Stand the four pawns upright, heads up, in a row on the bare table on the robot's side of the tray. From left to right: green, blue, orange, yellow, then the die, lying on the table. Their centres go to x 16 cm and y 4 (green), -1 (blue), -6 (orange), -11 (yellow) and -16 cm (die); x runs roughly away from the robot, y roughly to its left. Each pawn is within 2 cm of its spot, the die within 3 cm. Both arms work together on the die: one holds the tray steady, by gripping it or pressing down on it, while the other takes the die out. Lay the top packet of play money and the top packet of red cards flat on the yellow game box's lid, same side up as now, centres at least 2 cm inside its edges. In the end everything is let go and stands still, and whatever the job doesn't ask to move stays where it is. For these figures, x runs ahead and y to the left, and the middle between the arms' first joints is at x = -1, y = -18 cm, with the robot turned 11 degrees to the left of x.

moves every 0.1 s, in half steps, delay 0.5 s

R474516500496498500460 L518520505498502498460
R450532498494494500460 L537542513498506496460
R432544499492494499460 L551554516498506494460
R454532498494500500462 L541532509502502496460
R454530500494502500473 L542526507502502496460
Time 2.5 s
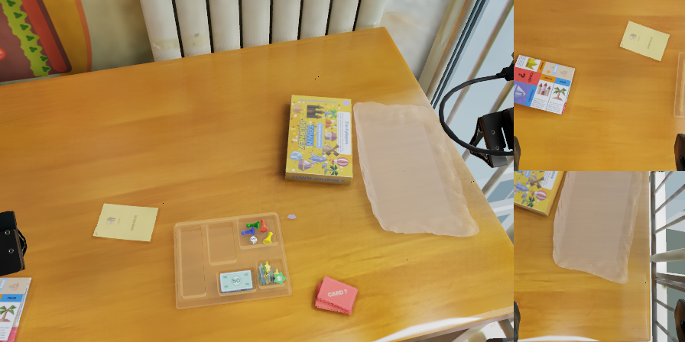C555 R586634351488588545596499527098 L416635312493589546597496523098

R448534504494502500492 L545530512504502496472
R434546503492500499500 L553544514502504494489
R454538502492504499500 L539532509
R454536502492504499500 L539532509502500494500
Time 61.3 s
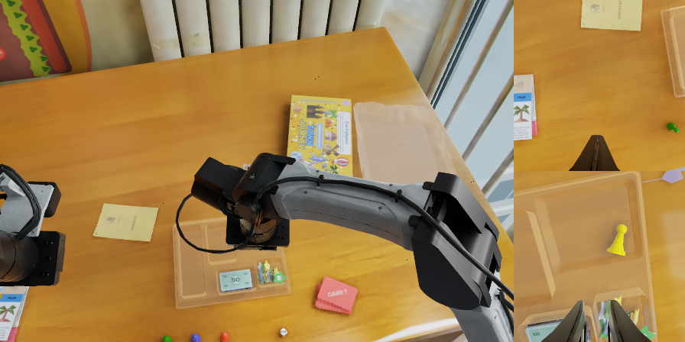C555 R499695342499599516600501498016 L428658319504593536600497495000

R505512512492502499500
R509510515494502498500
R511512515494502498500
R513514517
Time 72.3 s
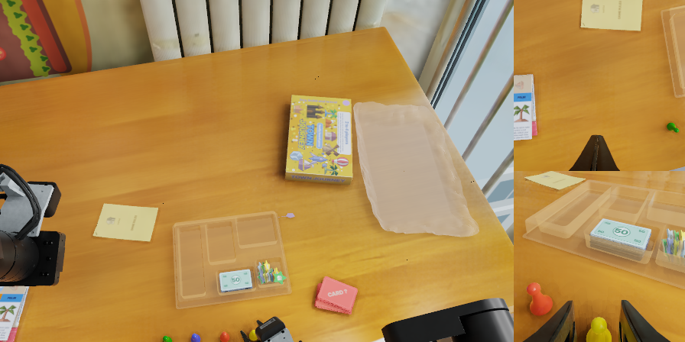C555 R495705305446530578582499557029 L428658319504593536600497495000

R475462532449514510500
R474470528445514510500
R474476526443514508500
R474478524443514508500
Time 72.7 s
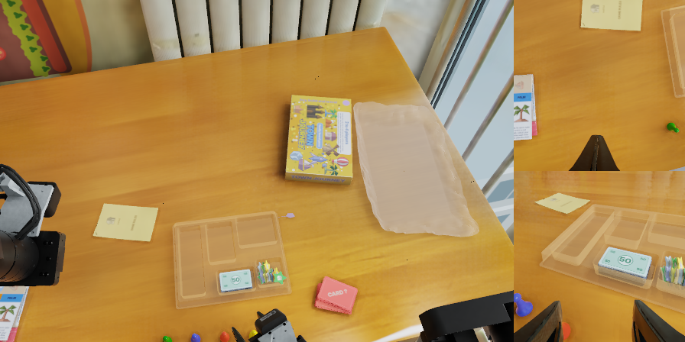C555 R495697305446531578582501557052 L428658319504593536600497495000

R474480522445514506500
R474488520446512504500
R474500520446512502500
R478518518446512496500
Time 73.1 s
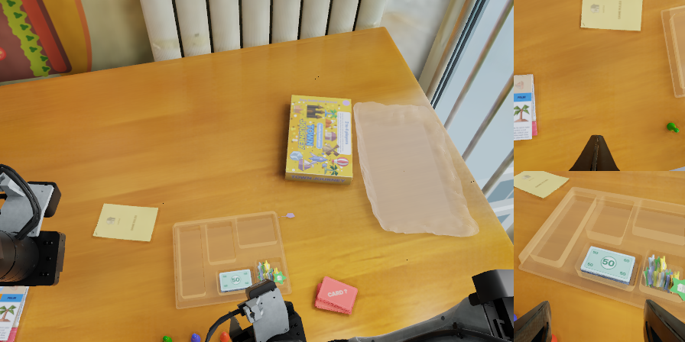C555 R495693311457552574587503548059 L428658319504593536600497495000

R483536517447512490500
R483542515447510488500
R481538515447512490500
R481534515447512490500
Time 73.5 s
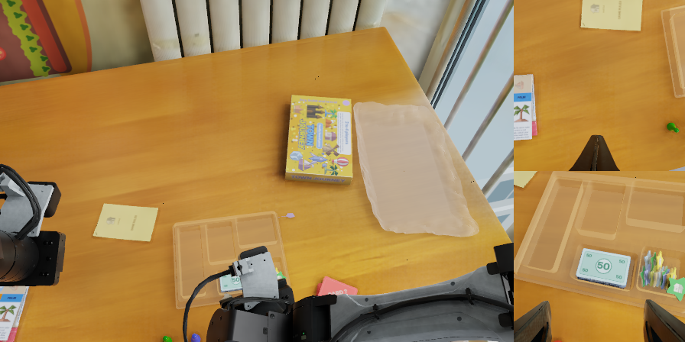C555 R493689316466571562592509539059 L428658319504593536600497495000

R481534515447512490500
R481538515449512490500
R483538513452512492500
R485532507464508497500
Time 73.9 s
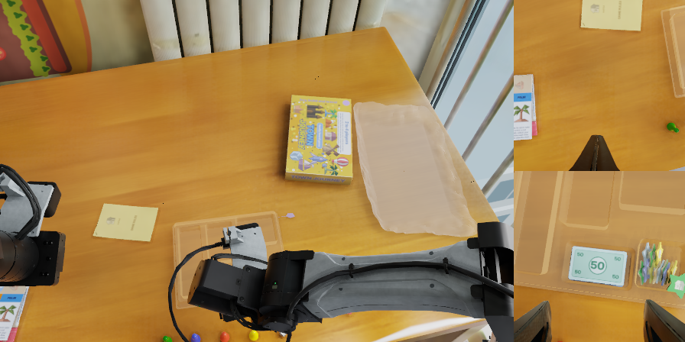C555 R492691320478587545595509530059 L428658319504593536600497495000

R488530503476504498500
R490526501484502499500
R492528503488502497500
R497528508490502497500
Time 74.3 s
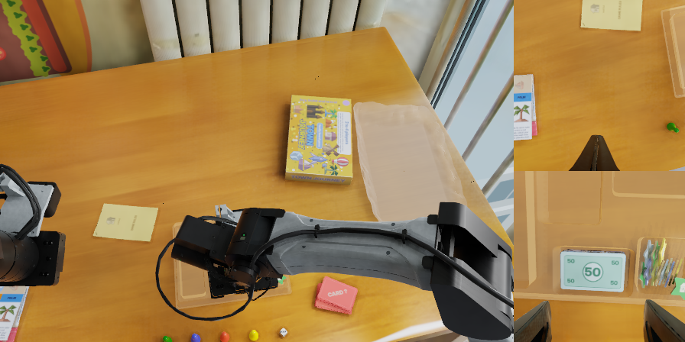C555 R490695324490597524598505521059 L428658319504593536600497495000

R499528512490502495500
R499526512492500495500
R497524510492500497500
R500520506492500497500
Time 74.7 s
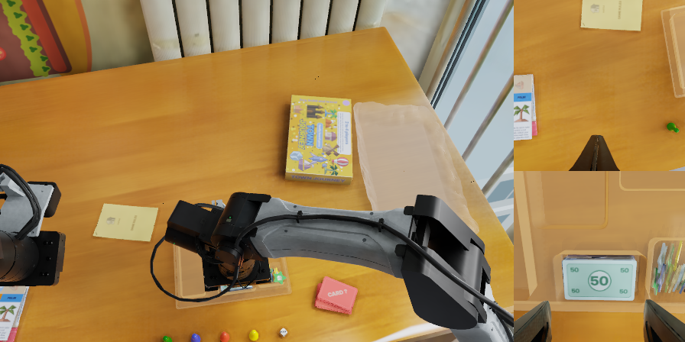C555 R489698325492599514598505518059 L428658319504593536600497495000

R500514504494500500500
R500512504
R502512504
R502512502494500500500
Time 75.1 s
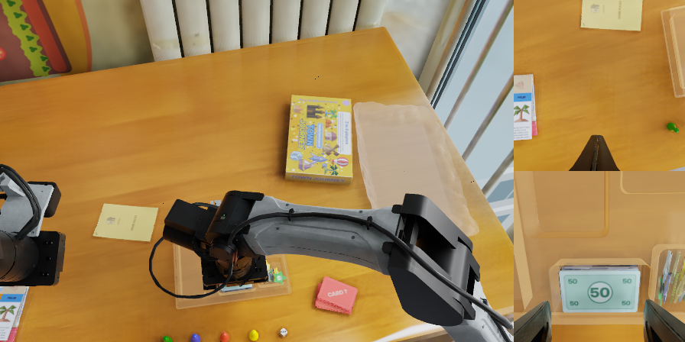C555 R488701326495599513599503517059 L428658319504593536600497495000

R502512502
R500510500
R500504500
hold
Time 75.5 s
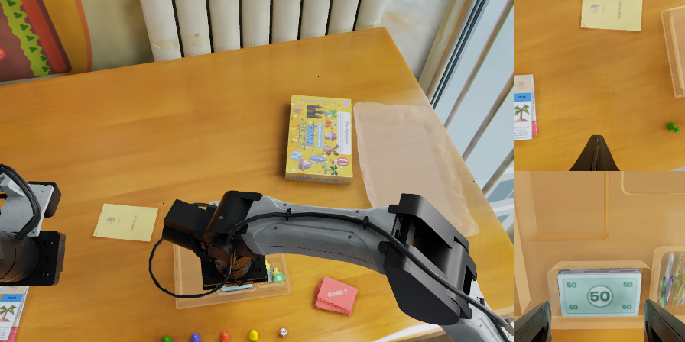C555 R488701326495599512599503517059 L428658319504593536600497495000

hold
hold
hold
hold
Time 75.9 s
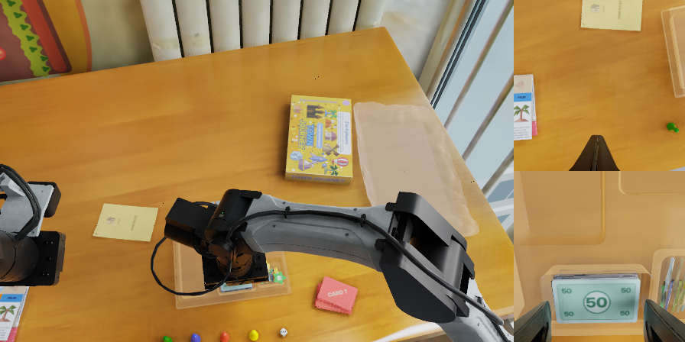C555 R489703326496599510599503516059 L428658319504593536600497495000

R498500502
R496502502500498500500
R496504502
R496506502
R498508500
R500508500
R500508500
R502510498500500498500
R504514498
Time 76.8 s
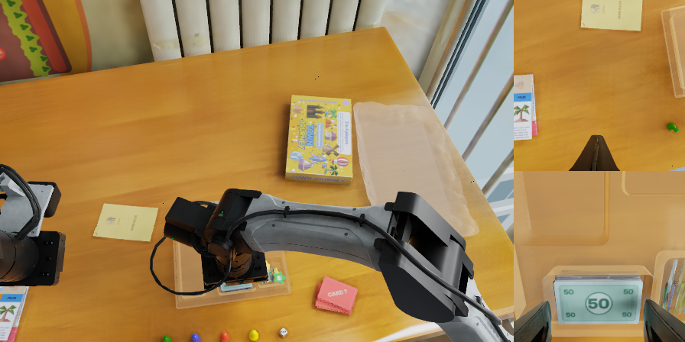C555 R488703327496599509598503517059 L428658319504593536600497495000

R506516496498500496500
R506514496
R504512498
R504508498
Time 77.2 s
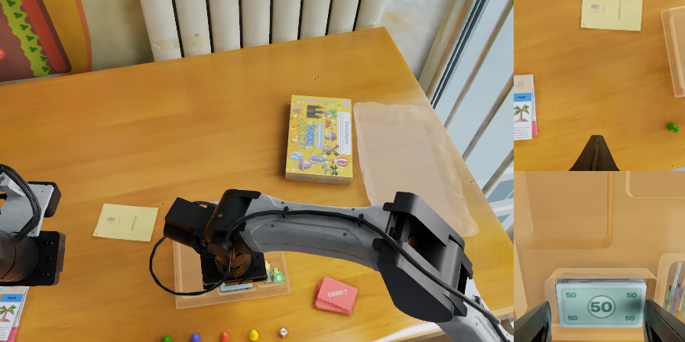C555 R488703327495599510598503517059 L428658319504593536600497495000

R504508498
R504508498
R504508498
R504508498
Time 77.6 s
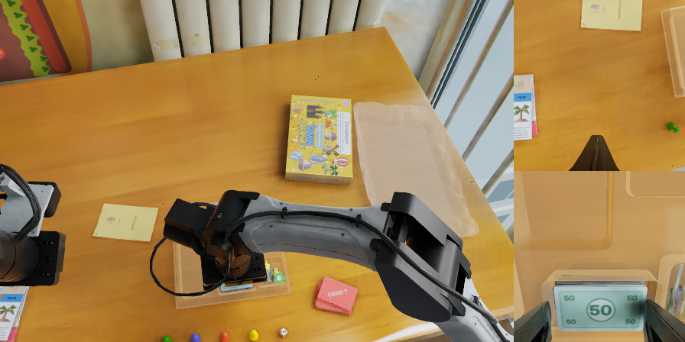C555 R488704327496599509598503517059 L428658319504593536600497495000

R504508498
R504508498
R504506498
R504506498
R504506498
R504506498
R502496498
R500484500502500502500
R496474502502500506500
R494462502503500508500
R496464502503500508500
R496464502503500508500
R496464502504500506500
R496464502504500506500
R496464502503500508500
R494464502503500508500
R496468502504500506500
R496474502
R498488500
R498494500
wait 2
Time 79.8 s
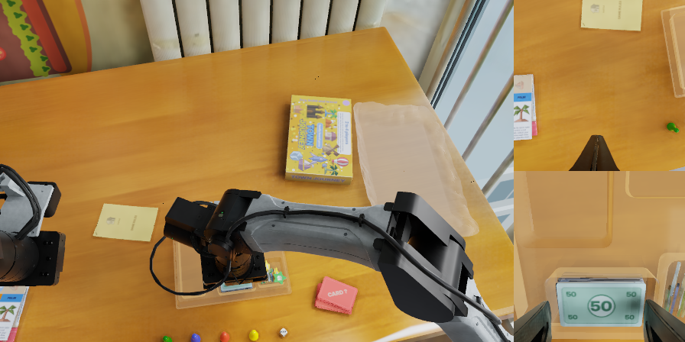C555 R488702327494599510598504517059 L428658319504593536600497495000

hold
hold
hold
hold
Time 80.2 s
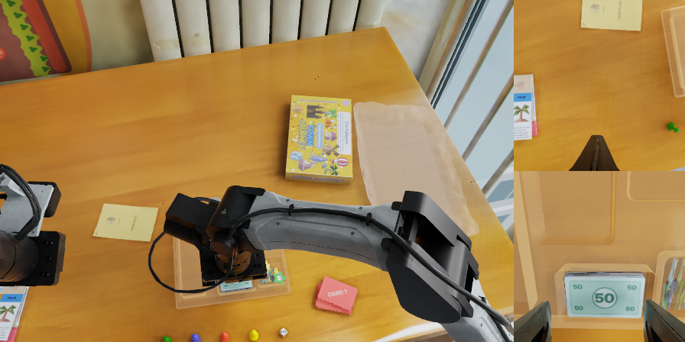C555 R487700327493599511598505518059 L428658319504593536600497495000

hold
R498498502
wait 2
R500504502
R502510500498500498500
R504514498
R504520496496500494500
R504522496496500494500
R504524496496500494500
R502528498
R502530498496500494500
R504534498496500494500
R504536496497500492500
R506538496497500492500
R506540496495500492500
R506540496495500490500
R506540496495500490500
R504540498497500492500
R502540498496500494500
R502538498497500492500
R504534496496500494500
R500520498
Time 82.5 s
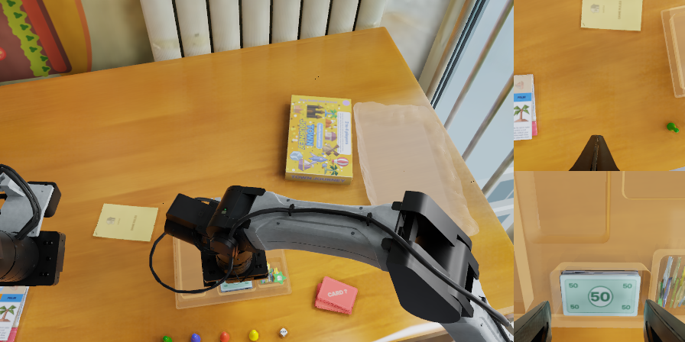C555 R488700327494599510598504517059 L428658319504593536600497495000

R498506500
R498504500
R498504500
hold
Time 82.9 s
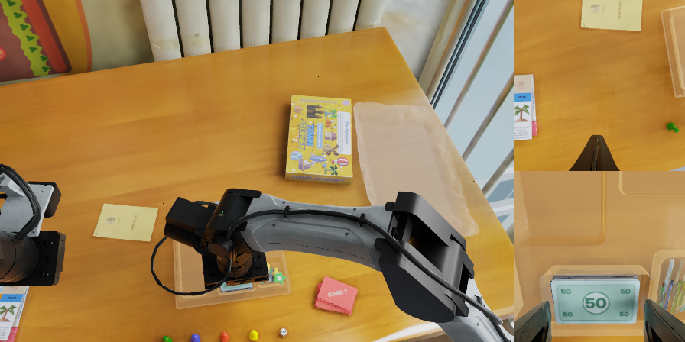C555 R489704326497600509598502517059 L428658319504593536600497495000

hold
hold
hold
R500500498500500500492
R500500498500500500492
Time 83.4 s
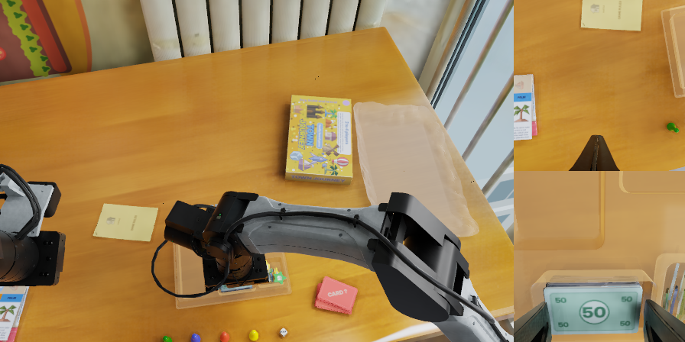C555 R489705326498600509598501517059 L428658319504593536600497495000

hold
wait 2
R502500500500500500506
hold
hold
